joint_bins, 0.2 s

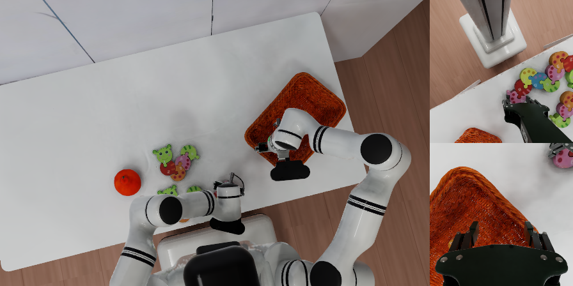R joints 73 63 10 93 -82 52 63, 312 -225 136, 1 -1 -100, 15 99 0, 62. L joints -100 -125 -6 -57 -86 47 -75, 234 -80 16, 11 -6 -99, 46 89 0, 55. Camera 198 -24 1417, 13 -3 -99, -22 -97 0

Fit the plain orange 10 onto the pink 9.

115 128 128 107 131 124 103 254 126 131 126 124 127 130 127 220
